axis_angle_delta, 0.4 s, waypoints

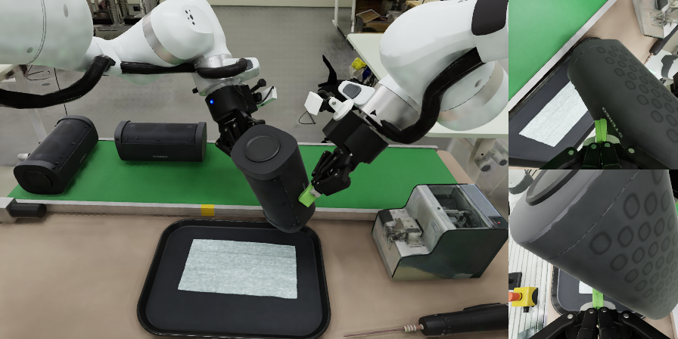R 390 -103 168, -20 61 -77, 96 -4 -29, 0. L 473 -5 170, -56 -38 -73, -37 -68 63, 0. Camera -51 -4 576, 79 -1 -62, 0 -100 1

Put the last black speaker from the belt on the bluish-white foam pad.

right position: -3.5 4.9 -1.3; rotation: 0.72 0.65 -0.26 17.0; gripper: 0.0
left position: -4.8 2.5 -1.5; rotation: 0.63 0.75 -0.20 17.7; gripper: 0.0
